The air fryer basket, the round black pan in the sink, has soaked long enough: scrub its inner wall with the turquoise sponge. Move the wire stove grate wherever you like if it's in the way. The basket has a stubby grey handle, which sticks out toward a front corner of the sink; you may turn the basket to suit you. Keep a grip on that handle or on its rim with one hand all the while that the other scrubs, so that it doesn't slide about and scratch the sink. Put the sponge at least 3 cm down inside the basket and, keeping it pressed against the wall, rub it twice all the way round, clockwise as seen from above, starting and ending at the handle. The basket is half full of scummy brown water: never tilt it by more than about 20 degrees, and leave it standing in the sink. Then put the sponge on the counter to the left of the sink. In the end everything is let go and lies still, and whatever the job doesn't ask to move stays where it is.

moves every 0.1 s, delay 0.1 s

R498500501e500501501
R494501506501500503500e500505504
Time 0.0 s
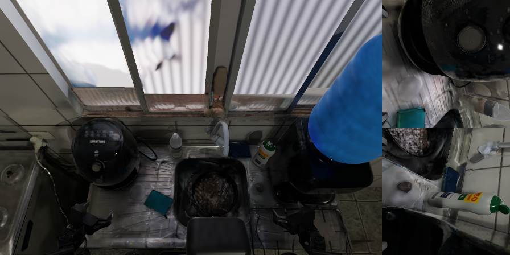C561 R594769308479555581596498527107e586742183 L405771311532557576592501461107e422741192

R487502513503500506500e499511509
R479504519504500509500e498517514
R470503525504499511500e498521520
R462502530504498513500e498525526
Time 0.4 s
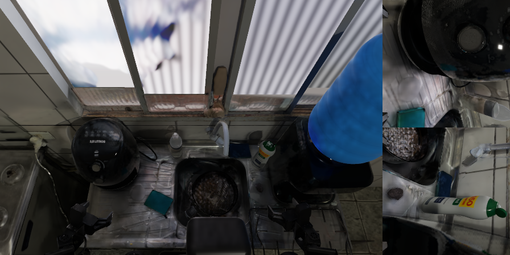C561 R588770314475550583596505526107e586746187 L405771311532557576592501461107e422741192

R453500535505496515500e498528531
R444498537505495516500e497528535
R435495538504493516500e496528540
R425491537504491516500e495527544
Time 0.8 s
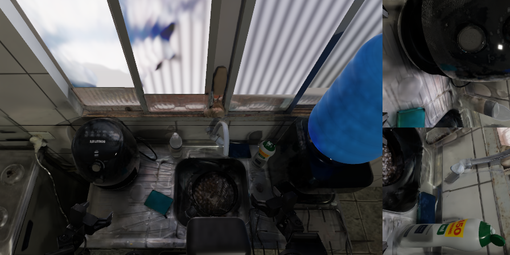C561 R569770328462538584592523531107e585756199 L405771311532557576592501461107e422741192

R417487534503489515500e495526549
R409484528502487513500e494523552
R404482522502485511500e494519555
R401481512501483508500e494515557
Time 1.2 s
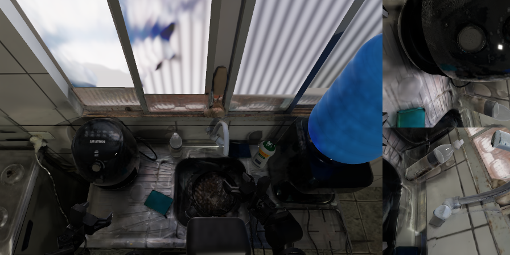C561 R536766341444526578580539545107e583766218 L405771311532557576592501461107e422741192

R401482503501481504500e494511559
R403485493501481500500e494506558
R408492483501481497500e495501557
R414499475502480494500e495497556
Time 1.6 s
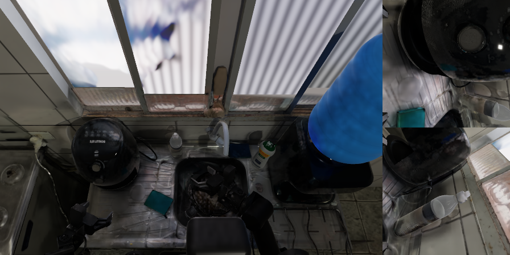C561 R497761342425524562565542563107e581770240 L405771311532557576592501461107e422741192

R425507470502482490500e496493554
R437515468503483487500e496490552
R449523467504484485500e497487548
R462530470505487483500e497485544
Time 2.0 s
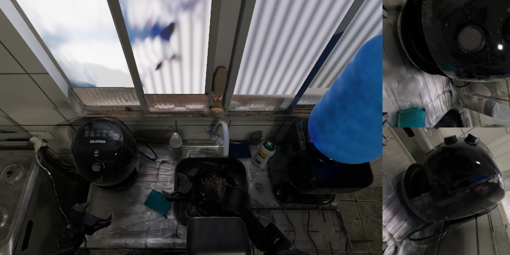C561 R469765330417534543554533578107e580767260 L405771311532557576592501461107e422741192

R473535473505488483500e498484540
R484537479505490483500e499484535
R494538486506492483500e499483532
R500535490506494484500e500484527
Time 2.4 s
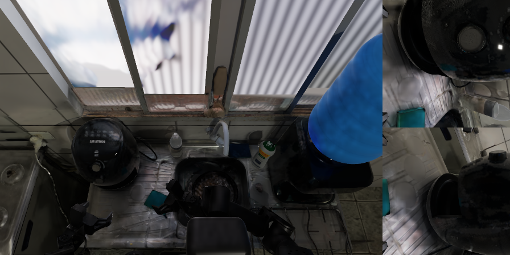C561 R459779320421551534547516587107e579761275 L405771311532557576592501461107e422741192

R505532494506495486500e500486522
R506526497505496489500e500488517
R507520500503498491500e500491513
R505511501502499495500e500494508
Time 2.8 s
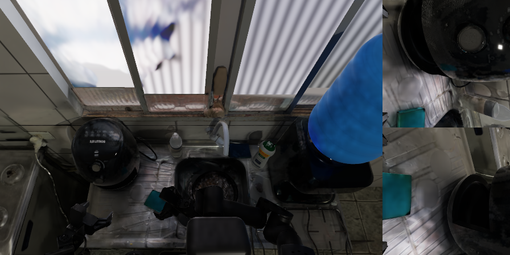C561 R460791318429562533543502590107e579757283 L405771311532557576592501461107e422741192

R502504501e500497503
R501502500
hold
hold
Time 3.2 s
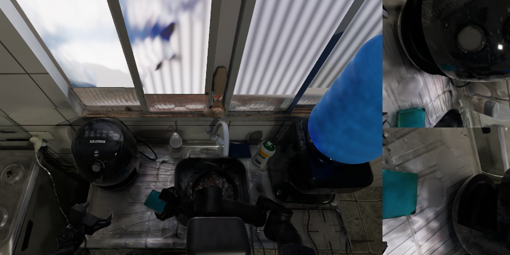C561 R461792318431564533543500590107e578755285 L405771311532557576592501461107e422741192

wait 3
R496515503497500494495
R492529504495500488495
R488532504494500486492
R489530504494500487495
R493518502496500492500
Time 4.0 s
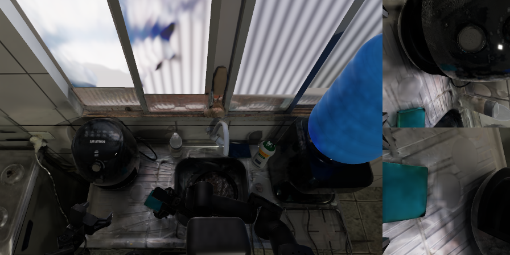C561 R459804320442576528543499590100e569754287 L405771311532557576592501461107e422741192

R496506500498500497460
R498500499499500500460e499496505
R499499499500500500460e501496505
R501501500500500499460
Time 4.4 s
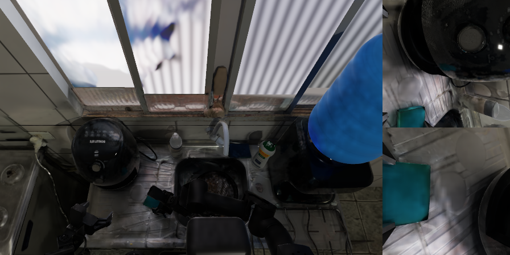C561 R457806320445580526543500590071e564753289 L405771311532557576592501461107e422741192

R501501499500500500460
R500500499500500500460
R507477496
R513454493
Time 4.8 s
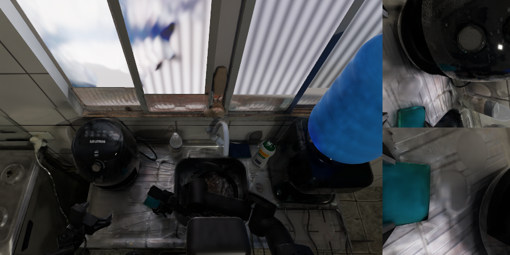C561 R458806320447580526543499590072e565752290 L405771311532557576592501461107e422741192

R507463498
R501486501e504496504
Re503497504
hold
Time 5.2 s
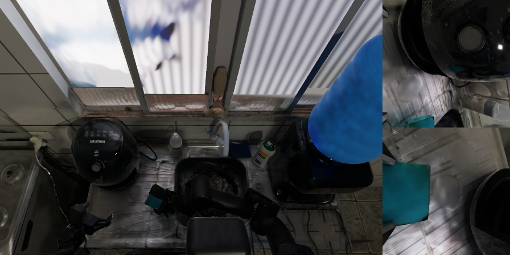C561 R461795318446580526544500590072e567752290 L405771311532557576592501461107e422741192

hold
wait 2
R500500500499500501490e502501499
R501500502498501503490e506504496
R504499506498503506490e512509490
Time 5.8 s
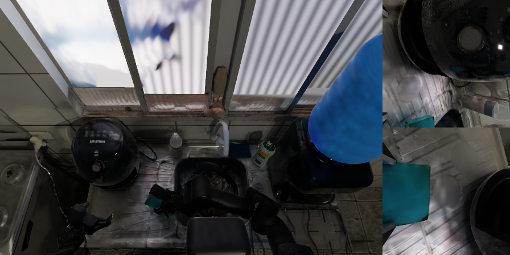C561 R461795318445580526543501590072e568752290 L405771311532557576592501461107e422741192

R509498509497504509490e518514484
R515499511496504511490e524517478
R521499514496505512490e528518473
R529500516497505512490e531518468
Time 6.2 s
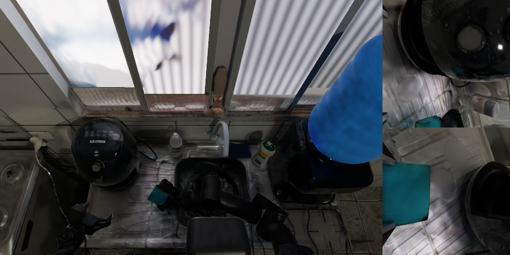C561 R465794323436573526547509588072e575756284 L405771311532557576592501461107e422741192

R538501517499505511490e533516464
R547502516500505509490e536514460
R553502512502503507490e536510458
R557503509504502504490e536506458
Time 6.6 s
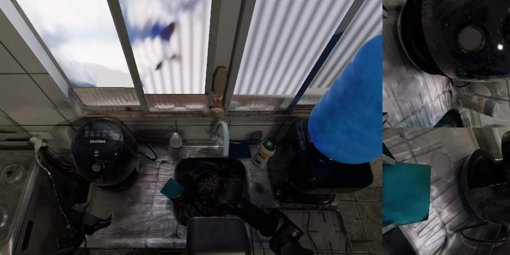C561 R480794330428562530549516586072e588762270 L405771311532557576592501461107e422741192

R560504504504500501490e535502458
R560503498505498499490e533498460
R558502494505498497490e532494462
R553502490504496495490e528492466
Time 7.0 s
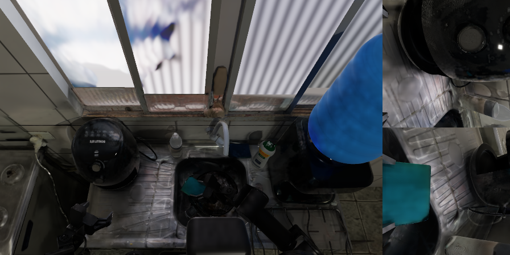C561 R504794331427559533547509588072e601762254 L405771311532557576592501461107e422741192

R546501489504496494490e523491472
R537500489503496494490e519491477
R527500489502496495490e514493483
R516500494501498497490e508495490
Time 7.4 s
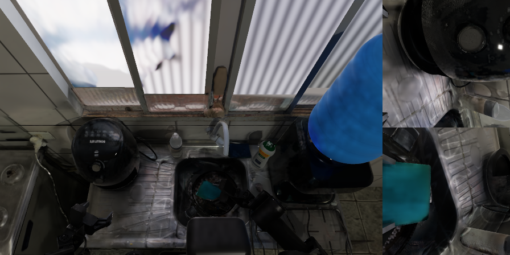C561 R521794327430563532542501591072e609759244 L405771311532557576592501461107e422741192

R507501497e504498495
R502500499
hold
hold
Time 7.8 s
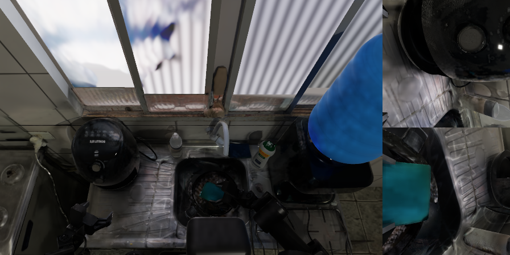C561 R523794325430564531541500591072e611758242 L405771311532557576592501461107e422742192

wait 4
L503502501e500501501
L510508504499502500500e500502502
L521516507498503499500e499505505
L534523511497505499500e499508508
L545528512496507499500e499510510
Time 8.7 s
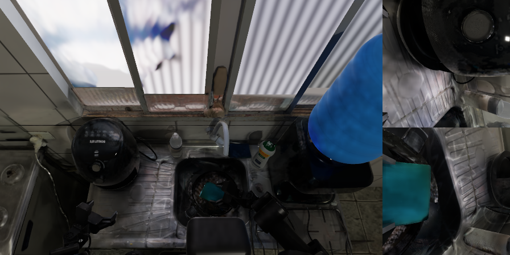C561 R523794325430564531541500591072e611758242 L411776313533559574591500459107e422743193

L555529513496509498500e499511512
L564530512496510498500e500512513
L570529510497511499500e501512513
L576526506498512500500e501512513
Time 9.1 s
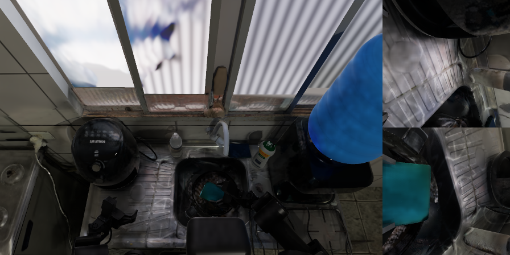C561 R523794325430564531541500591072e611758242 L432788317542563566586496449107e422747198

L578522501498513500500e501512513
L579516497499513500500e502511513
L577512493500513500500e502511513
L574507489500513500500e502509512
